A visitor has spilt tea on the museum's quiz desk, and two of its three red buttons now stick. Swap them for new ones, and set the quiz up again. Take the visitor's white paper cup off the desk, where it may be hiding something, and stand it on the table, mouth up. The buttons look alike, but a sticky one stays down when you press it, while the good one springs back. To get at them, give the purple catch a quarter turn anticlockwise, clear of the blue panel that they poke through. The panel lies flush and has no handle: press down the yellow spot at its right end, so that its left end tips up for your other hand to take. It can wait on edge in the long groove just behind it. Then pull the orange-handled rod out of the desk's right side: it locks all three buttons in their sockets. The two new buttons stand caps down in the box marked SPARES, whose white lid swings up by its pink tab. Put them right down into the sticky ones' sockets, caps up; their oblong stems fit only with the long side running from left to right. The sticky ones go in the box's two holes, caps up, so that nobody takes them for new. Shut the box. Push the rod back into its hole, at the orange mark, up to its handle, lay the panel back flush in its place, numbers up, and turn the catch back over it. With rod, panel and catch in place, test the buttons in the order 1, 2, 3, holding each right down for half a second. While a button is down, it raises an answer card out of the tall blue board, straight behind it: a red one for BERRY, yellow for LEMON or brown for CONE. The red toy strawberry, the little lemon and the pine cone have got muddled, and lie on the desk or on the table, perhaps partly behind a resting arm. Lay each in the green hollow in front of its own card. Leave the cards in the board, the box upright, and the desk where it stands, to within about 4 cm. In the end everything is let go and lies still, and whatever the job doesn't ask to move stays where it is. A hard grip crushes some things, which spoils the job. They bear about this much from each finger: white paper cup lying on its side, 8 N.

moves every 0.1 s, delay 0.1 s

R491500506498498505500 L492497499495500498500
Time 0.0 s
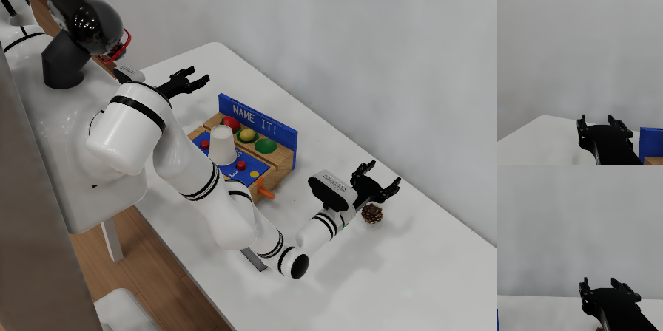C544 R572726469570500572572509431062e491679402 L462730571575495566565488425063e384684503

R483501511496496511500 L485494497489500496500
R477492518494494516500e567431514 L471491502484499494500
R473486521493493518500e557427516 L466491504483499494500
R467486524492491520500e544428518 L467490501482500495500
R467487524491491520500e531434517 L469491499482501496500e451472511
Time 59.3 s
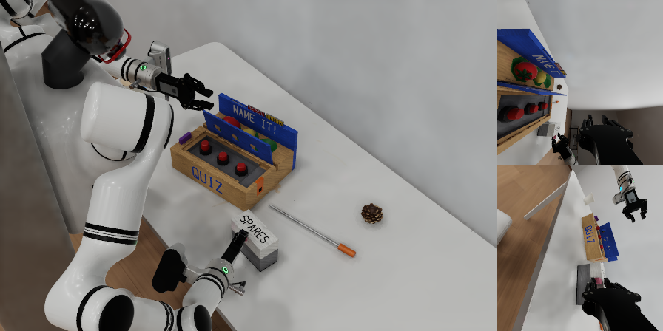C544 R492745436526542587539413531026e446666343 L474700500587500451500400500029e369657532

hold
R501497502498500503500
R502495502497500505500
R505491502495500505500
R506491502493500506500
R507489503492500506500
R508490503492500507500
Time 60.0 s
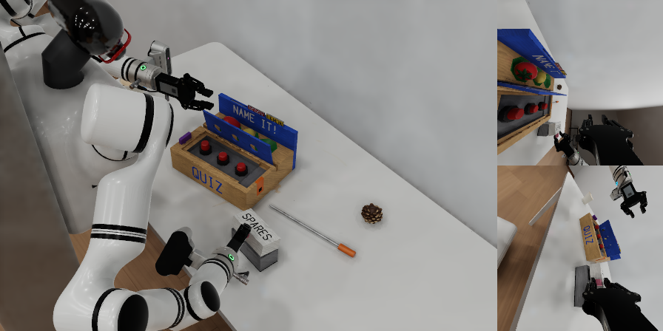C544 R493742438522551583549421536026e454661339 L474700500587500451500400500029e369657532

R509490504492500507500
R511490504491500506500
R512491505491500505500
R512492506491500505500
R512493507490501505500
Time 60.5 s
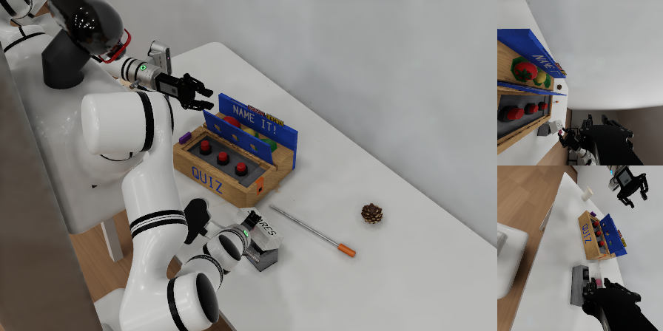C544 R496738440516565574561435545026e477651338 L474700500587500451500400500029e369657532

R513493508490501505500
R514493509490501505500
R515494509490501504500
R514495510490501504500
R514496510490501504500
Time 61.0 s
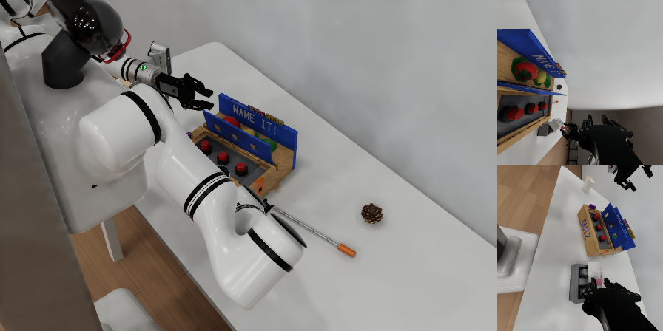C544 R501737443510579560570451552026e503641351 L474700500587500451500400500029e369657532

R514496511489501504500
R514496510490501503500
R511496509494501501500
R509498507494501500500
R506500504493501502500
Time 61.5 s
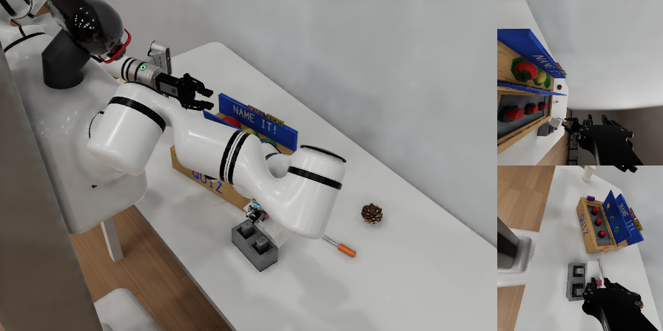C544 R505736447505588546575466557026e516630369 L474700500587500451500400500029e369657532

R507499507493501502500
R505499505496500501500
R505499506496500501500
R504501504494501502500
R504499506496500501500
